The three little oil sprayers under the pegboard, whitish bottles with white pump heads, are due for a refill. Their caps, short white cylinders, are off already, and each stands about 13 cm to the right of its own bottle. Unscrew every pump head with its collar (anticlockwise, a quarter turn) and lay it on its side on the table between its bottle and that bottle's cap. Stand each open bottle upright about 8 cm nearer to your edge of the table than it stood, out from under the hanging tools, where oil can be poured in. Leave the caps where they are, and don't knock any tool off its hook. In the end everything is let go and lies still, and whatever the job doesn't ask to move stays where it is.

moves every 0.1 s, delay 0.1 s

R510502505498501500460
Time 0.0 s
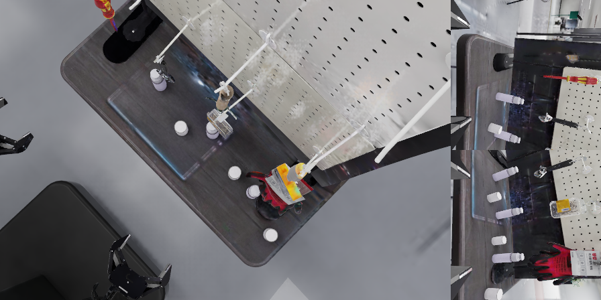C584 R465812234555524580579516441107e390760129 L385819310577518561564486424107e309763215

R521504509496502501460
R531502513496502501468e532514502
R535501515495503500487e540515501
R529501515495501499500
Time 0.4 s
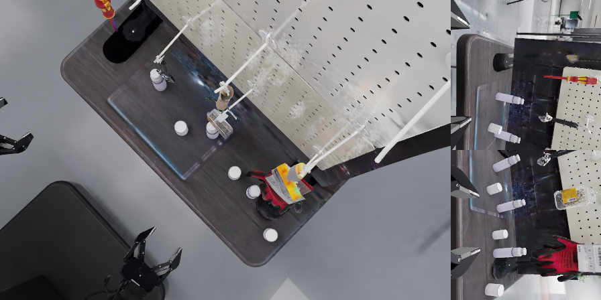C584 R474814237557530577577514438069e396764130 L385819310577518561564486424107e309763215

R527501516496501500500
R531504514495502501500e536511509
R525501510497502500500e536507501
R523501512496500499500
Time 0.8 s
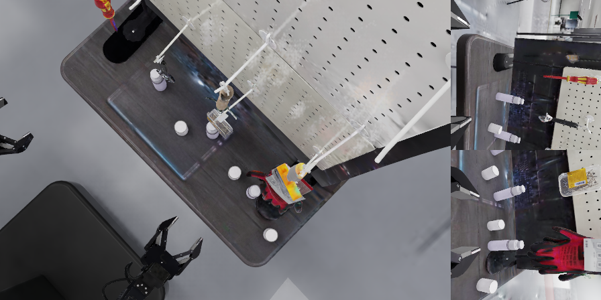C584 R485815242559535573575510435068e408768134 L385819310577518561564486424107e309763215

R524505514495501501500
R529502514496502501500
R528502512496502501500e534503510
R525503510496502501500e536501507
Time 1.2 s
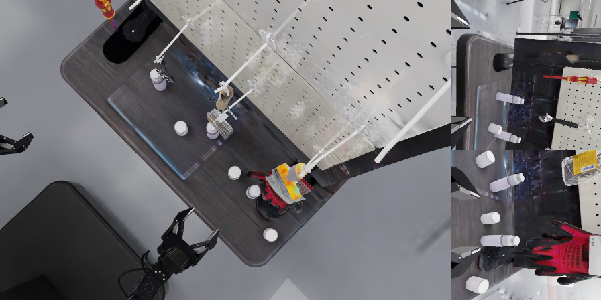C584 R494817247559541570574507433068e418771139 L385819310577518561564486424107e309763215

R523501510496501499500
R518502510497501500500
R517503509497501500500
R516502508497501501500e520499508
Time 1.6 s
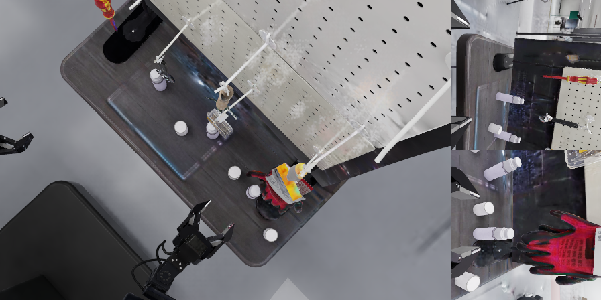C584 R503818250560544566573504431068e428771142 L385819310577518561564486424107e309763215

R514502507497501501500e521498507
R514501506
R511502506498501500500
R510502504
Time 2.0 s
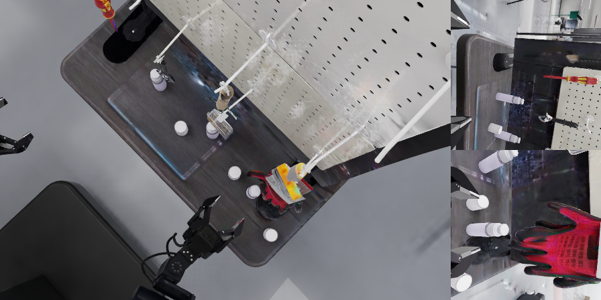C584 R509819253561547564571502430068e435771146 L385819310577518561564486424107e309763215

R508501505499501500500e513498505
R505502503e512497501
R505500503498500500500
R505501503
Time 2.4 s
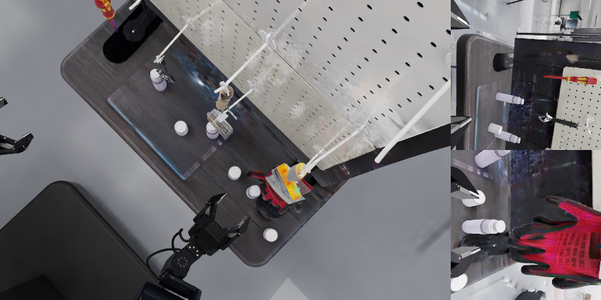C584 R512820254562548562571501429068e438770148 L385819310577518561564486424107e309763215

R505500503
R504502502
R505501503499500500500
R503500502
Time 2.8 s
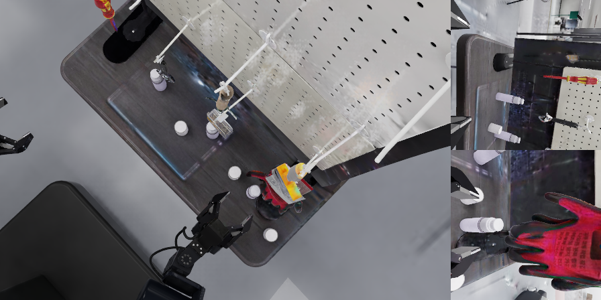C584 R514820255562549561570500429068e440770149 L385819310577518561564486424107e309763215

Re506498500
Re504498499
hold
hold
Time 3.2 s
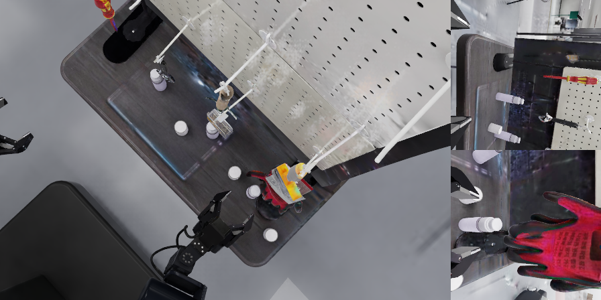C584 R514820255562550561570500429068e441770149 L385819310577518561564486424107e309763215

hold
R505504505
R510508509
R511508510
R510507509
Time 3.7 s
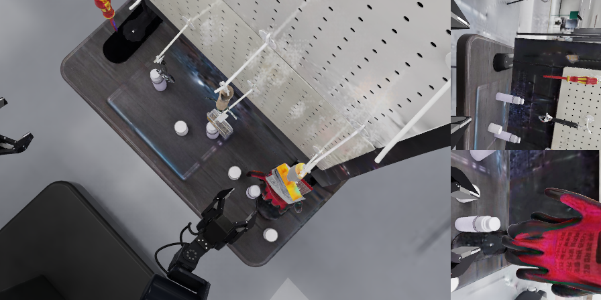C584 R516822257562550561570500429068e443770152 L385819310577518561564486424107e309763215

R509507508
R508506508
R507506507e511496508
R506504506e511496506
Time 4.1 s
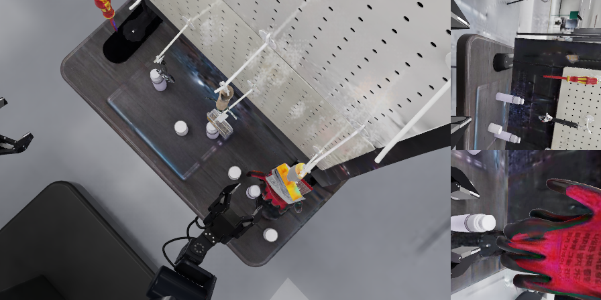C584 R520825261562550561570500429068e445769157 L385819310577518561564486424107e309763215

R505503502
R504503503
R504504504
R503502504
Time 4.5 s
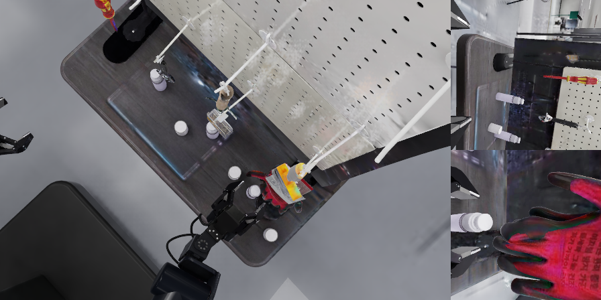C584 R522826262562550561570500429068e447768159 L385819310577518561564486424107e309763215

R503501503
R503502503e508497502
R502502502500500500460e508497501
R502501501499500500460
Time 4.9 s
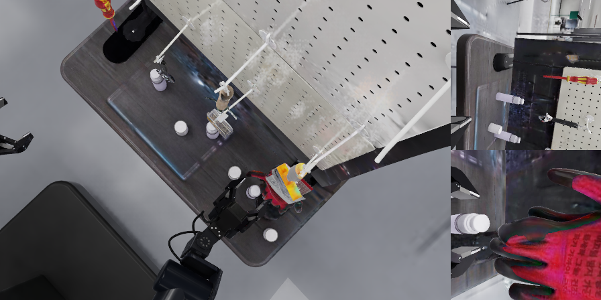C584 R523827263562550561570500429062e449768161 L385819310577518561564486424107e309763215

R501500500500500500460
R501500500500500500463
R500501499500500500474
R500501499500500500474
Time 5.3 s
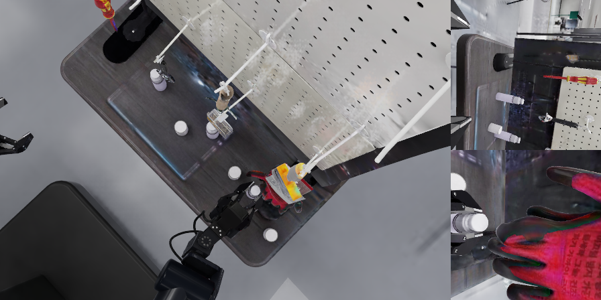C584 R523827264562550561570500429027e450768160 L385819310577518561564486424107e309763215

R492497495500500500474 L511501495500502501460
R484492491 L522502491500504503460
R480488488500498500490 L532501487500505503464e491501514
R482485487500497500490 L535501487500506503483e488502520
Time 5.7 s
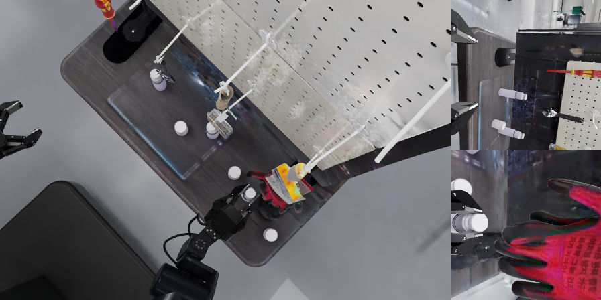C584 R519825261561550561571500429027e448768156 L390821308578520559562488423074e310763216

R484484486500496500490 L537502484500508504495
R482484492500494500490 L537501485500507504500
R482485496500492500490 L537500486500506503500e498505520
R482485499501490500490 L536500486500506503500e496505526
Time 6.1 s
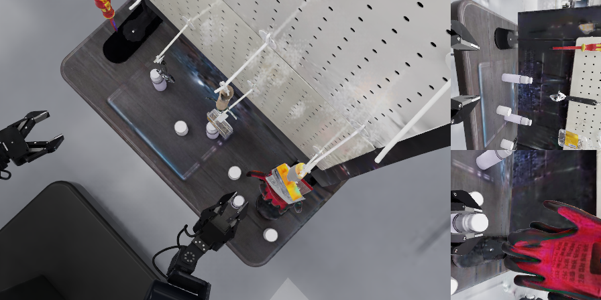C584 R512819257557550565576500435027e448767147 L404822302581526552556491418063e308764221

R488490499500494500490 L525500490501506502500
R487496504500494500490 L525499490501505502500
R483498511500491500490 L530502488500505503500e502505522
R482498513500490499490 L537500486500506503500e504507528
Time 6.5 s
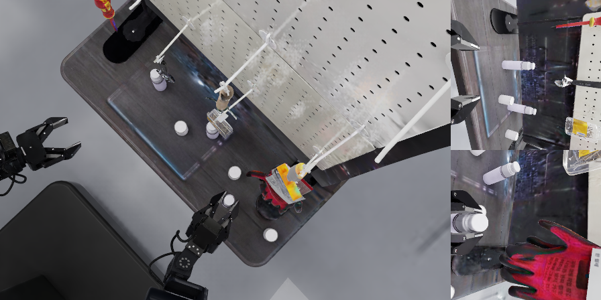C584 R506816258549550571582500443027e449765143 L415823298583529547551493414063e308766228

R489496509501494499490 L525499491501505502500
R490497509501494500490 L525498491501505502500
R487497511500492500490 L530502488500505504500e510506520
R485497513500491499490 L537499486500506503500e514508524
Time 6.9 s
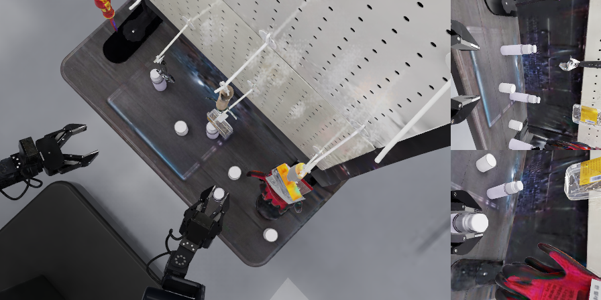C584 R500816262541550576588500453027e451764143 L426825293585534541545495411063e310768235

R491498509500494499490 L525497491501505501500
R491498509500494500490 L524499492500504502500
R488498510500493500490 L529504488500505504500
R488498510500493500490 L533499488500505502500e519506519
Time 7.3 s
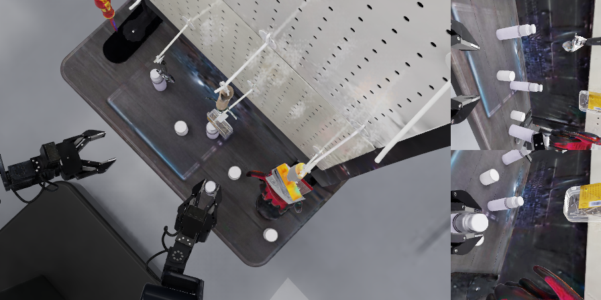C584 R495815266533550580592500462027e453764144 L436825289586538535539497408063e315771242

R487499511500492500490 L533500488500506503500e520506522
R487499512500492499490 L534502488501507504500
R491499508500494499490 L526498492501504502500
R490498508501494500490 L524498491500504501500
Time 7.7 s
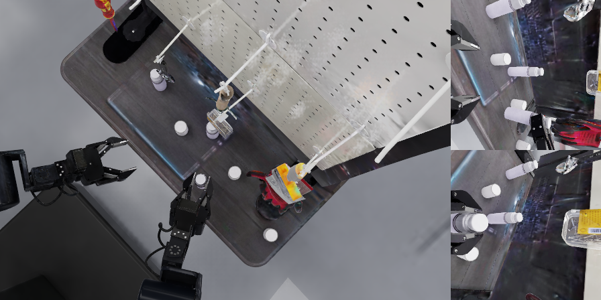C584 R490815270524550583596500472027e454763146 L449826284586542529532498405063e323773248

R488498510501493500490 L527502489500505503500e521503516
R487498511500493500490 L530501488500505503500e524502519
R488498511500493500490 L529499491501505502500
R489498511500493500490 L526502495501503502500
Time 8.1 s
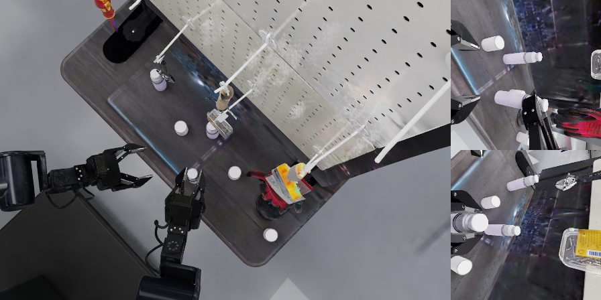C584 R485815274516550585598500481027e456763148 L459827280586545523527499404063e331774252

R490498510500494499490 L525504495500503501500
R491498509501495499490 L522505498e521499514
R491499508501495500490 L519505500e519498516
R492499507500495500490 L516505503
